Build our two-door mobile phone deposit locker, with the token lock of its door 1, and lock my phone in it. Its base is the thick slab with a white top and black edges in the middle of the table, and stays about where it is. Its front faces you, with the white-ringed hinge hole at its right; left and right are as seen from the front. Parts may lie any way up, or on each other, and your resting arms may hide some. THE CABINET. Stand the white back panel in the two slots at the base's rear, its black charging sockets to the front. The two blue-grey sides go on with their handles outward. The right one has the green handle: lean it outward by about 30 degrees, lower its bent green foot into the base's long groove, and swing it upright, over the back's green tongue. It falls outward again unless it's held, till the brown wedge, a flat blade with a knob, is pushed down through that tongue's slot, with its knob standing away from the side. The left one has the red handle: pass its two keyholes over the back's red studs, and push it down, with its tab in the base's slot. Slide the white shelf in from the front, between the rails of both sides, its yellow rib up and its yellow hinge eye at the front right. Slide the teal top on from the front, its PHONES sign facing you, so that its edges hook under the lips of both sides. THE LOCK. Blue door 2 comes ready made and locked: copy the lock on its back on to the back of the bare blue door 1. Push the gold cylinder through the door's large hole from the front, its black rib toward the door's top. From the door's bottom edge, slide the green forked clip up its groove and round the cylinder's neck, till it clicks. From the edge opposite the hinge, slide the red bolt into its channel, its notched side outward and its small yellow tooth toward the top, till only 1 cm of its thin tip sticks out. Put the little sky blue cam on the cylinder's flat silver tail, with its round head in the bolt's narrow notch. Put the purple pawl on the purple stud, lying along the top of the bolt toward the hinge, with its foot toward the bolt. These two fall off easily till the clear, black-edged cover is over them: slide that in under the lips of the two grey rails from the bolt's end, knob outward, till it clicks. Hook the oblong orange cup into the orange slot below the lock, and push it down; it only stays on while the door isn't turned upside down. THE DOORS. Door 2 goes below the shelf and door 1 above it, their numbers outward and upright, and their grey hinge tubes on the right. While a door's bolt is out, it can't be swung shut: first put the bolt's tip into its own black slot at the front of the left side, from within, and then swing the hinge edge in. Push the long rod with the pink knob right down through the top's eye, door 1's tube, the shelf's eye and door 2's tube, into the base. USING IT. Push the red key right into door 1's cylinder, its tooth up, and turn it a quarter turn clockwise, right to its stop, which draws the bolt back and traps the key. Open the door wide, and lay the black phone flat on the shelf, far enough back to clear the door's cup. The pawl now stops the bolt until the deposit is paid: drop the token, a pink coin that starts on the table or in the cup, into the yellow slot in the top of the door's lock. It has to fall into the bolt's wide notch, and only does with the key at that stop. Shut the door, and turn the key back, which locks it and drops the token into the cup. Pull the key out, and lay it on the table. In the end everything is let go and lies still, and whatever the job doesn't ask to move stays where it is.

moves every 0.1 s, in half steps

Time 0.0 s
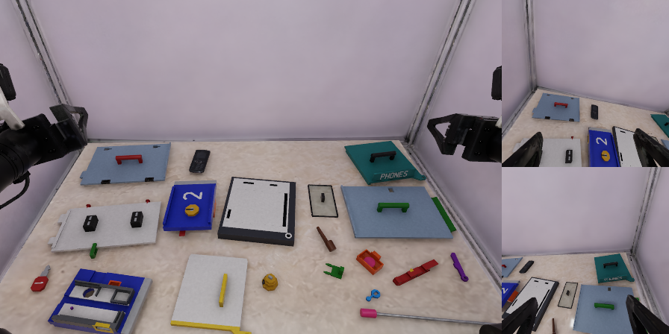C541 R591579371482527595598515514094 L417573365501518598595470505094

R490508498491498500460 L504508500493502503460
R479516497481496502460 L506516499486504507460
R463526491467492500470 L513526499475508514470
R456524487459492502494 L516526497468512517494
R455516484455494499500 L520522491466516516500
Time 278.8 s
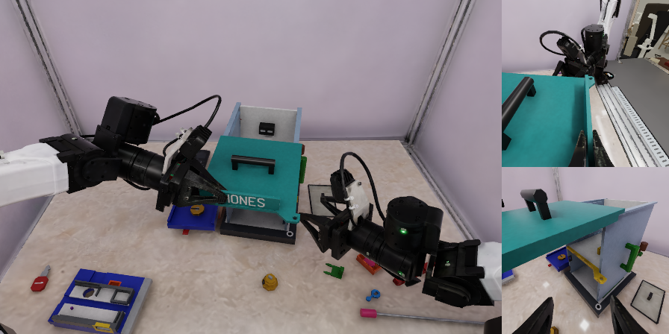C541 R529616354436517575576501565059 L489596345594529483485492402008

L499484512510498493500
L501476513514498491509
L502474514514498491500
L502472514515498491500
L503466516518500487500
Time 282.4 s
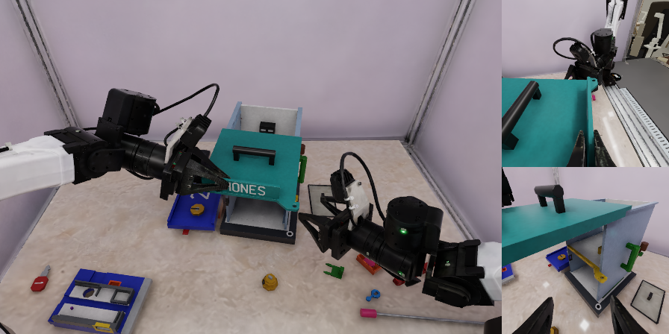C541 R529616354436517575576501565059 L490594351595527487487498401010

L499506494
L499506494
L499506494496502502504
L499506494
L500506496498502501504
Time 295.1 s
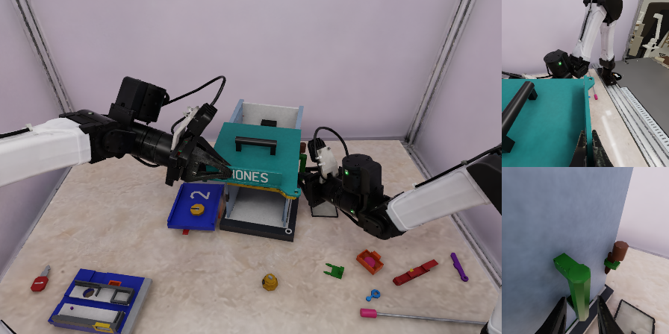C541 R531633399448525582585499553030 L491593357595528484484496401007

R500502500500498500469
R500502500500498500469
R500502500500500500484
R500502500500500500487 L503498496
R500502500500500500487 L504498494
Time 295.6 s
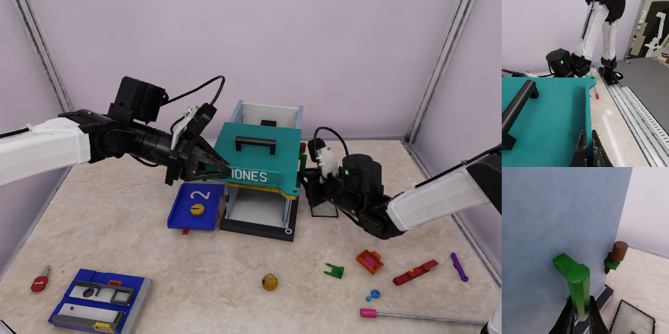C541 R531633399448525582584499554014 L491594358595529485486496401007

R500502500500500500487 L504498494
L504498494
L504498494
L505498496
L503498496
L503498496
L501498497
L501496497
hold
hold
L501496497
L501496497
L501496497
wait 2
L501496497501502497514
L501496497501502497507
L500496500
L500498500501502497495
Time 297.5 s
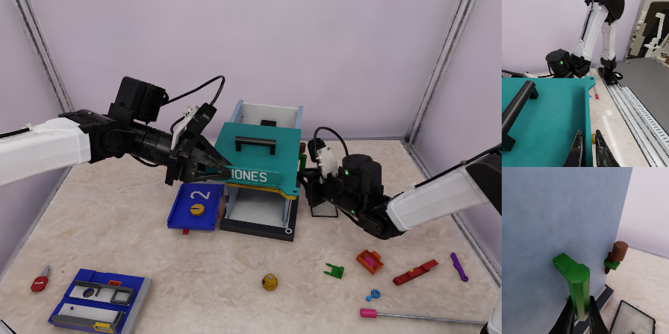C541 R531633399448525582584499554014 L491594358595528485485496401014

hold
hold
hold
L502500510
L503500521
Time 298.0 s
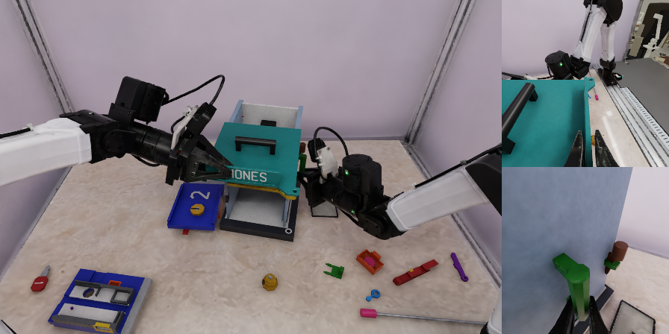C541 R531633399448525582584499554014 L491594358595527484484496401013

L505500531
L508492536
L504492542
L501492544502494504500
L500496551504492505500
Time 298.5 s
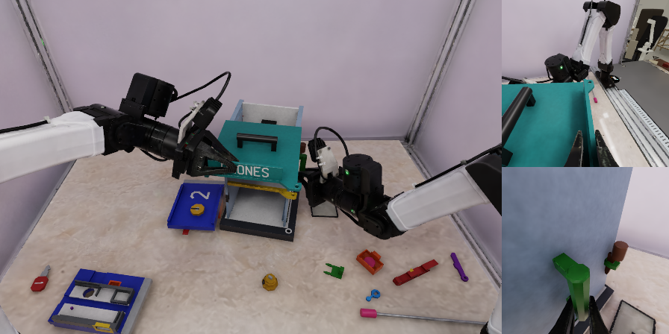C541 R531633399448525582584499554014 L493593361595525479480494402013

L500500551505490506500
L499500545505490506500
L497498530504492505500
L496498529504492505500
L495496531504492505500
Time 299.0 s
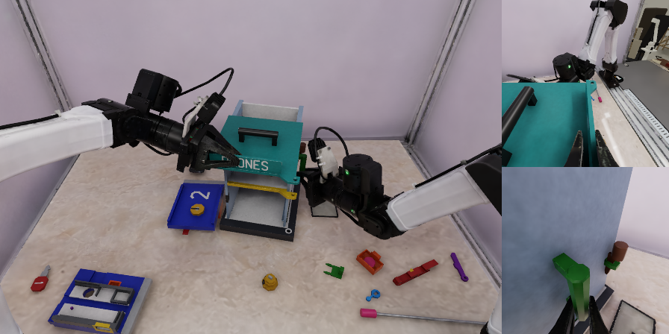C541 R531633399448525582584499554014 L494593366595525480481494402013

L496496535504492505500
L496496533504492505500
L494498525504492505500
L493496519504494505500
L494496516504494505500
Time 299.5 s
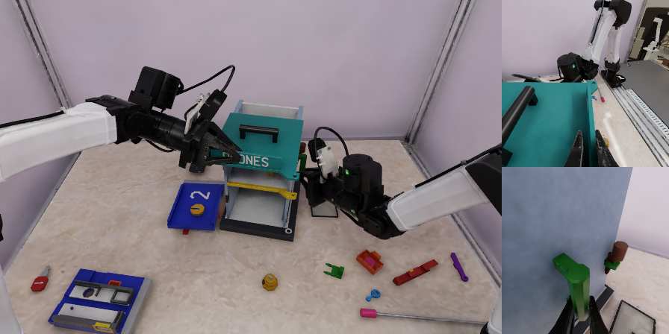C541 R531633399448525582584499554014 L495593369595526481481495402013

L494496516504494505500
L493496514504494505500
L493496514504492505500
L493496514504494503500
L496500511502494504500
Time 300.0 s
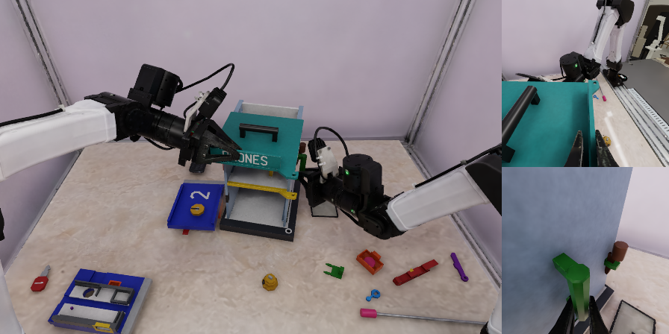C541 R531633399448525582584499554014 L494593370595527482483495402013

L496500506
L498500505
L498500505
L498500505
L498500505
L500500504
L500500504
hold
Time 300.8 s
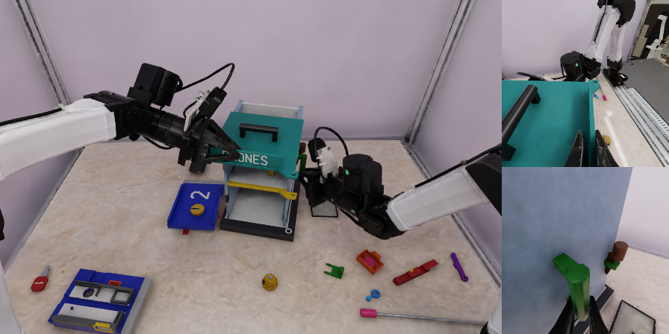C541 R531633399448525582584499554014 L494593370595528483484495401013

L501498517
L505496529
L510496540
L512502541
L513508533495506498500
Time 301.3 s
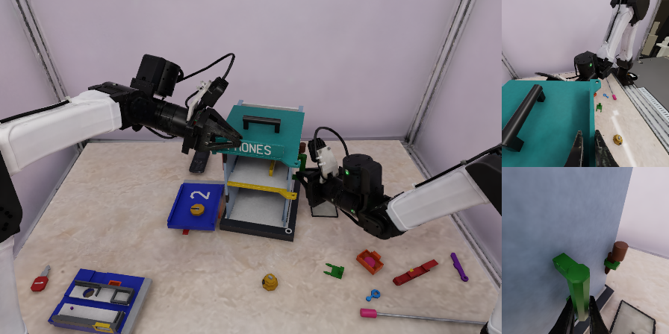C541 R531633399448525582584499554014 L495592379595529488488499401013

L513508527495508498500
L510506511493508499500
L510504507493510499500
L510502502493510499500
L511502504494510496500
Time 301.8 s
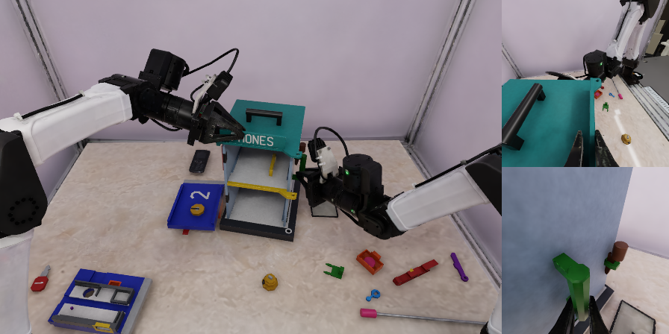C541 R531633399448525582584499554014 L496592386595529489488499401013

L508504498492510497500
L508506494492510497500
L509502496492510497500
L509502491494510496500
L508502494492510497500
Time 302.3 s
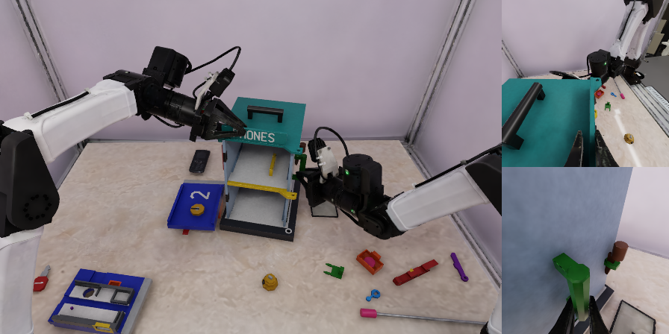C541 R531633399448525582584499554014 L496592388595530488488498401013

L508504498494510496500
L509502500494508496500
L508504498496508495500
L508504498497506495500
L508504498500506496500
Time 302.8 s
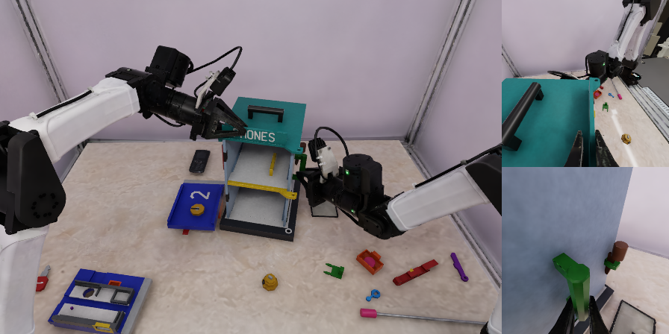C541 R531633399448525582584500554014 L497592388594530486486496401013

L508504498500506496500
L508504498500506496500
L508504498500504496500
L506504499
L506502499
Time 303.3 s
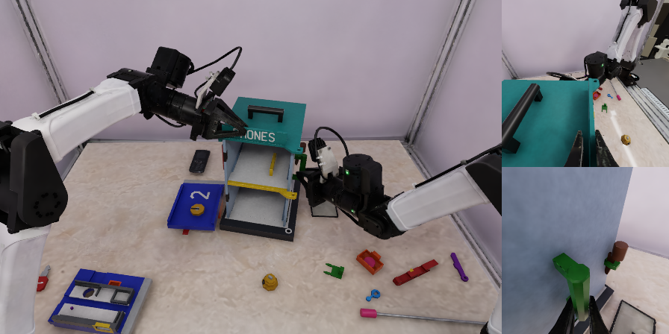C541 R531633399448525582584500554014 L497592388595528484485495401013

L506502499
L504504500
L504504500
L504504500
L504504498
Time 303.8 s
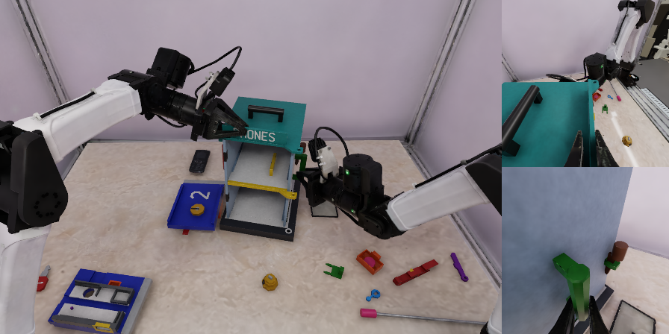C541 R531633399448525582584500554014 L497592388595526483484497401013

L502504499
hold
hold
hold
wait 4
L488500499499498503505
